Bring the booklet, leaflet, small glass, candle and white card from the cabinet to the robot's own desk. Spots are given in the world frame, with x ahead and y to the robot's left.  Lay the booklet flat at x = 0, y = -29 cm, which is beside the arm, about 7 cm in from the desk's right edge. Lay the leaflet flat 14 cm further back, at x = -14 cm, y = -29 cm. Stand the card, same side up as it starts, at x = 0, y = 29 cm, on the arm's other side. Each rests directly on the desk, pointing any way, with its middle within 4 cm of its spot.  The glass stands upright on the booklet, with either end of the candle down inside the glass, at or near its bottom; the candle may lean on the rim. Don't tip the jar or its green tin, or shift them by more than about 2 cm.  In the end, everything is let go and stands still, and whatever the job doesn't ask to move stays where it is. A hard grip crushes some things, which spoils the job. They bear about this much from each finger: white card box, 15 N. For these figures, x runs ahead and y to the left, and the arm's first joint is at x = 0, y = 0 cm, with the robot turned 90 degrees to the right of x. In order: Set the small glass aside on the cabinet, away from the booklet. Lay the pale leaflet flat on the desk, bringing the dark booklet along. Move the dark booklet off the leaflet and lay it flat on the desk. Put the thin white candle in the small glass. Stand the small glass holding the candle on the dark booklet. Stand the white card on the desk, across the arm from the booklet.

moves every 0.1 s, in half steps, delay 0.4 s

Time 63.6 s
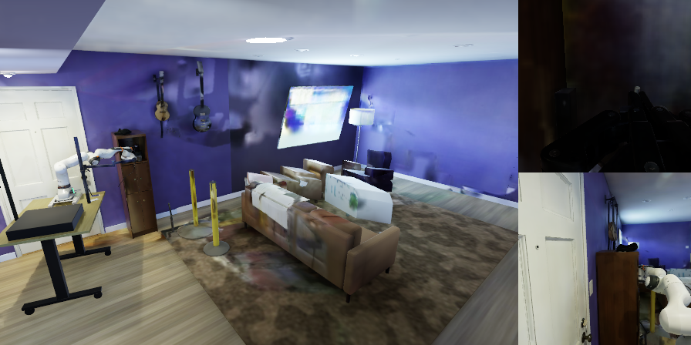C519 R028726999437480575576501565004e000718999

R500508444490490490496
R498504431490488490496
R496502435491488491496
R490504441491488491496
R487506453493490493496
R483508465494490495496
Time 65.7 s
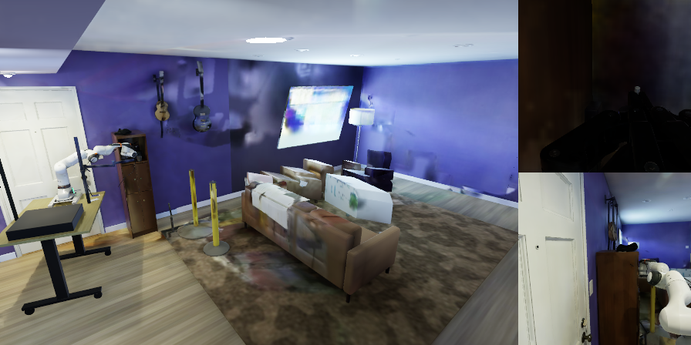C519 R025715999428488568569498572004e000709999

R477506482490490497496
R482506481492490496496
R485506482492492496496
R489506481492492496496
R490506483490494497496
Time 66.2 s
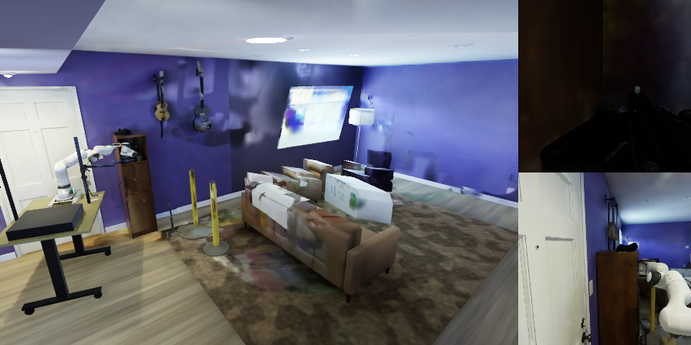C519 R021715999425488565566498575004e000709999

R490506483490494497496
R492504486493494497496
R495502489494496499496
R495502493
R498502497
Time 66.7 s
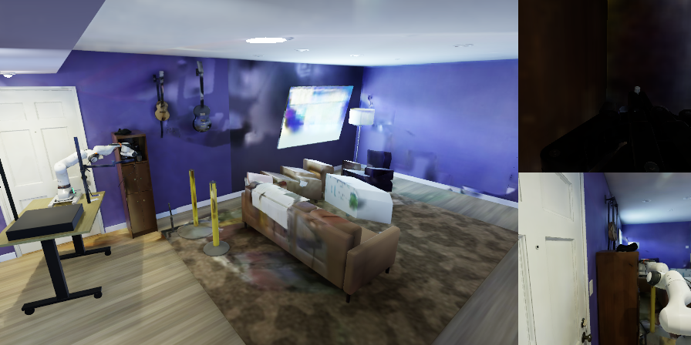C519 R020715999424489564564498576004e000709999

R499502498
hold
hold
hold
hold
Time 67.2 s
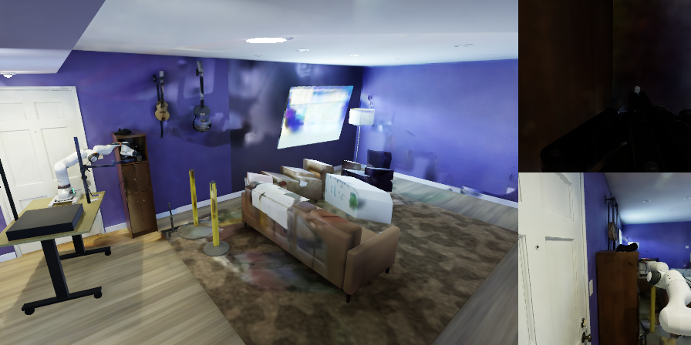C519 R019716999422492563563500578004e000708999

hold
R493504517510500508496
R483510534520500515496
R482514537522500517496
R488518538522500517496
R501520529518502512496
R509516520515504507496
R514516512512504504496
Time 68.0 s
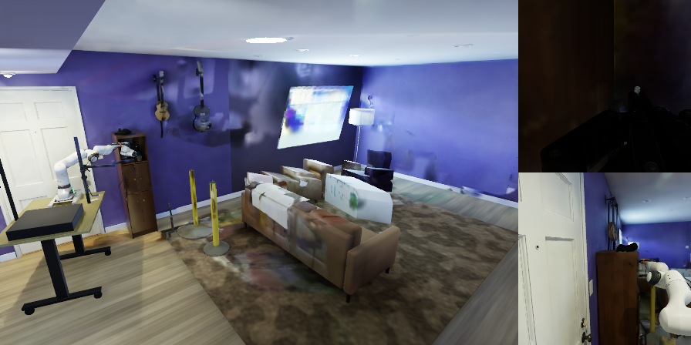C519 R017716999422489562562501578004e000709999

R512518511511504502496
R510524510510504500496
R508534511509502499496
R508530511509502499496e496552515
R507524510509502499496
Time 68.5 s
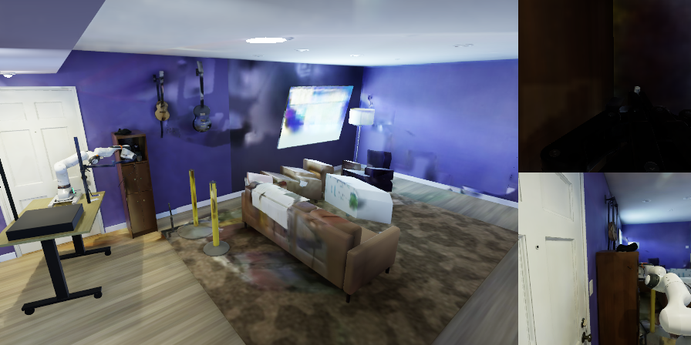C519 R015721999422483561562501579004e000715999

R506516508508502497496
R506510508506502498496
R507506507506502498496
R510504508506504498496
R522504504503506498496
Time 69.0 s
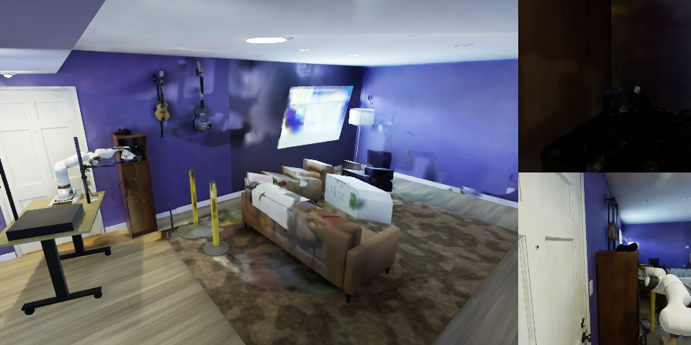C519 R015725999423482561562500578004e000718999

R534500500502508496496
R534496500502508496496
R539492500502510496496
R542490500500510497496
R540488501498510497496
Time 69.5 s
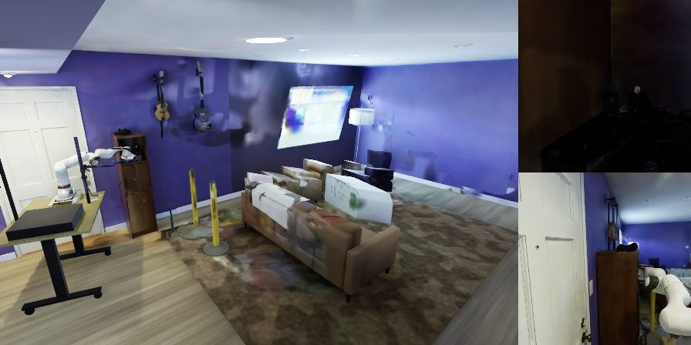C519 R016727999423483561562500578004e000719999

R534488503499510498496
R531488505499510498496
R530488504496510498496
R530488504496510498496
R531486503496510498496
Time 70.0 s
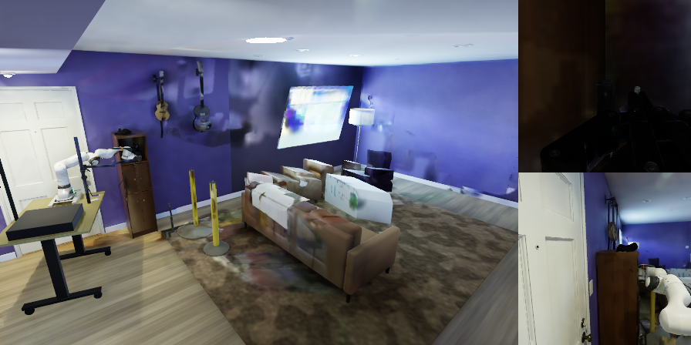C519 R021727999424485564564499577004e000719999

R528488502496508498496
R523490501497508500496
R517490503497506500496
R513492505
R512492506
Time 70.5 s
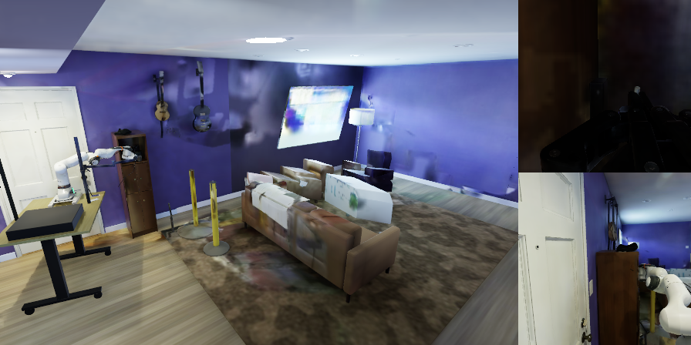C519 R024726999426487566567499575004e000718999

R511492505
R511492505
R508492504
R505494504
hold
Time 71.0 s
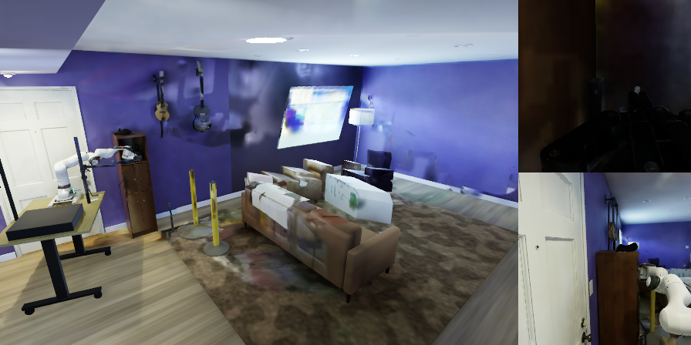C519 R025726999427488567567499574004e000718999

hold
hold
hold
hold
hold
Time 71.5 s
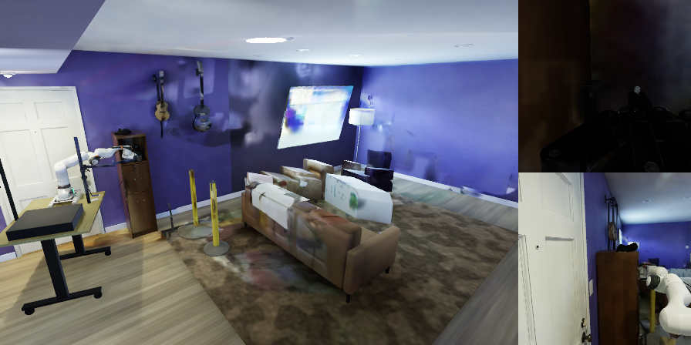C519 R027725999428488568569500573004e000717999

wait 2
R514498502500504500496
R528498505499508498496
R540498504499512498496
R545496505499514498496
R547494504499514498496
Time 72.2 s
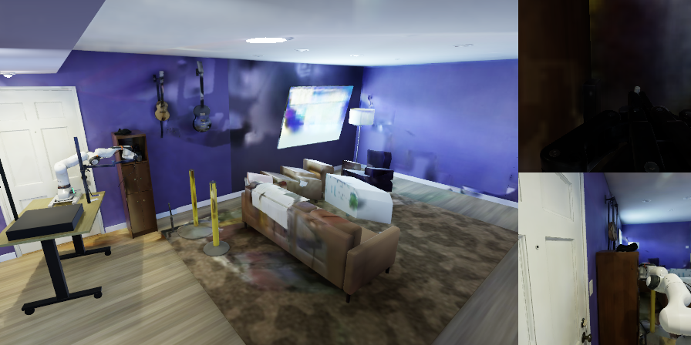C519 R027725999428488568569500572004e000717999

R546494502499514498496
R544494500499512498496
R543494499499512498496
R532494500500510500496
R520494501500506500496
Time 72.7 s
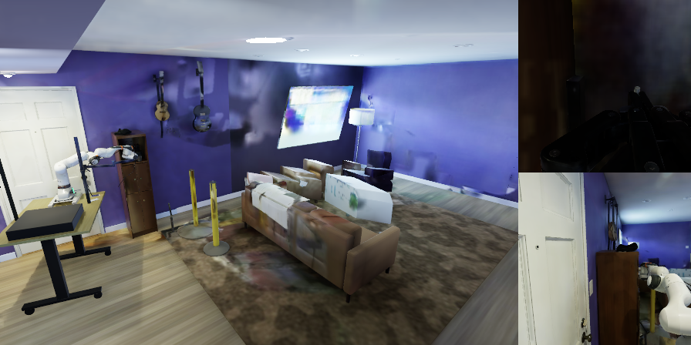C519 R034725999433491574574500567004e000716999

R510494503
R503496505
R499484506498502501496
R497472507
R495452511496504498496
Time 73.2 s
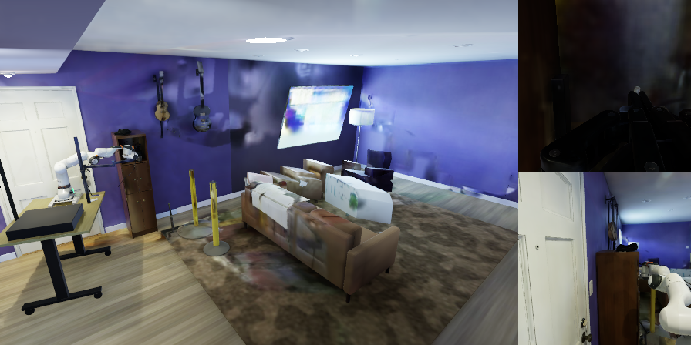C519 R040725999438492578578499562004e000715999

R492436513493504497496
R494440509492504496496
R495454506492504496496
R503474500492506496496
R510488498490506497496
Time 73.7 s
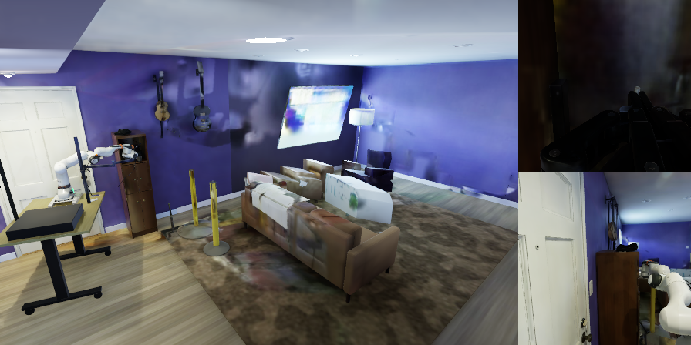C519 R041721999439493579579499561004e000713999

R533492484487512495496
R554488469484518492496
R563486461483520490496
R571484455481522491496
R571486455480524492496
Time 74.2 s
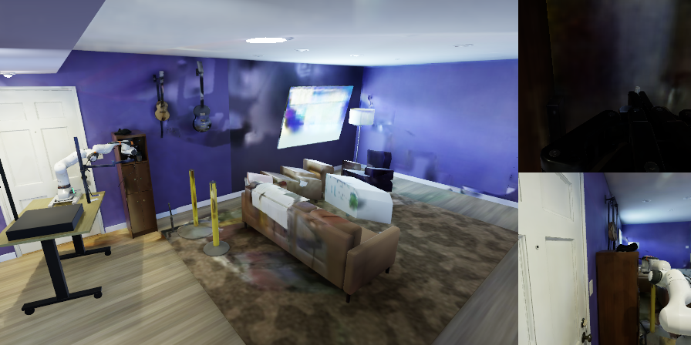C519 R042712999442497581581499558004e000705999

R573490458480526492496
R548496471484518494496
R549500475485518496496
R557504480485522496496
R562506481485524496496
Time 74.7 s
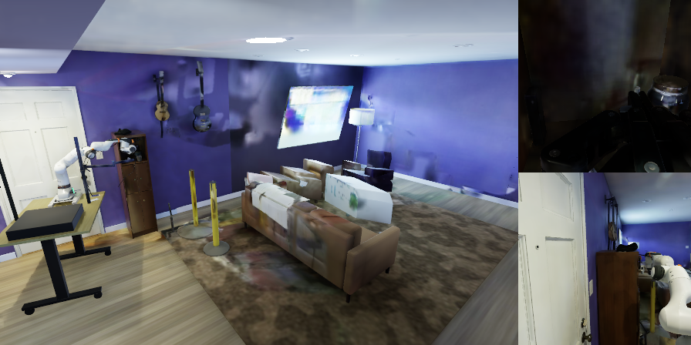C519 R055709999453507588588499547004e000697999

R547504487488518496496
R539502490489516498496
R533502494490514500496
R529504499492512499496
R523504501492510499496
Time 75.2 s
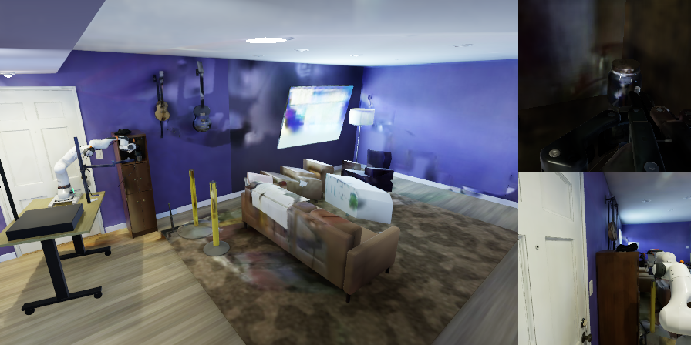C519 R071708999470517594595500530004e000691999

R516504506493508500496
R510502508494506499496
R507502510494506499496
R505502511494506499496
R504502512494504499496
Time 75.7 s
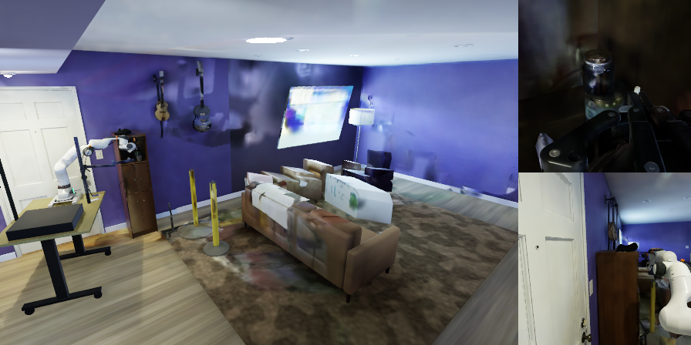C519 R079708999480522595598500521004e000689999

R502502513494504499496
R496502515
R491500519
R487500519
R487500519
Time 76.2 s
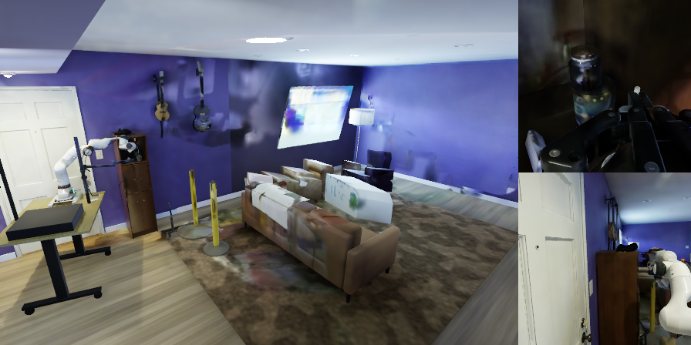C519 R084708999485524596599500515004e000689999

R487500519
R487502519
R488500518
R492498513
R500496507
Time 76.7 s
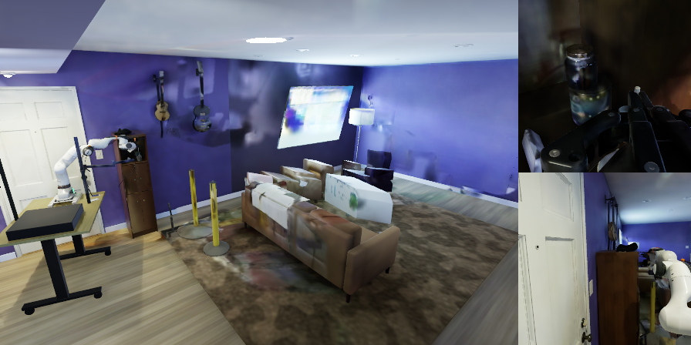C519 R084708999486525596599500514004e000689999

R504498502
R507500500
R506502501
R503504500
R501504502
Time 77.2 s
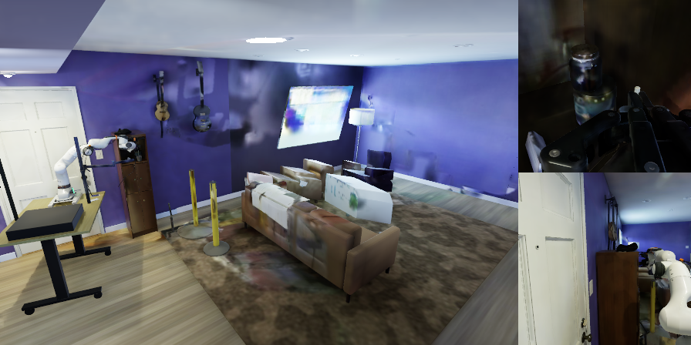C519 R082708999486526595599500515004e000689999

R501504502
hold
hold
hold
hold
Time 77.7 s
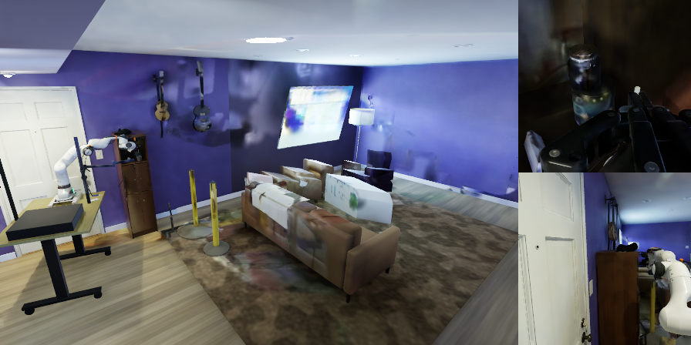C519 R083708999486526595599500514004e000689999

R497496500
hold
hold
hold
hold
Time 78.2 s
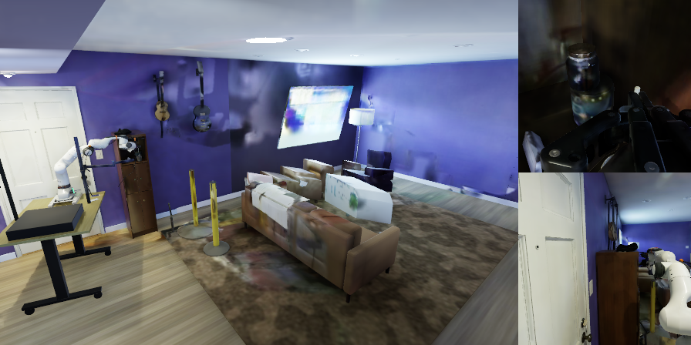C519 R083709999486526596599500514004e000690999

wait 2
R499526498
R500550497
R499568496
R499572496
R498562497
R499538498
R499528498
R499522498
R500520497
R500522497
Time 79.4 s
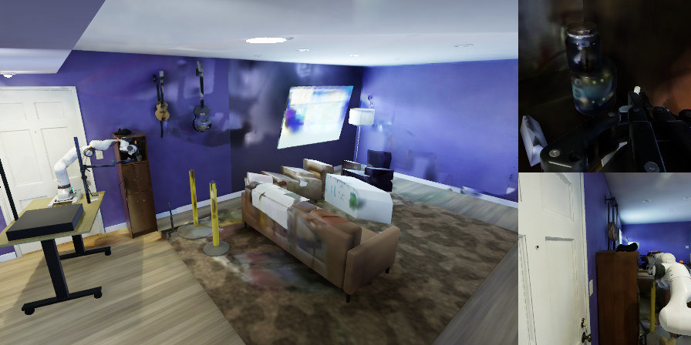C519 R083720999484527595599501516004e000692999

R503522498
R503522498
R503522498
R502518499
R502512499
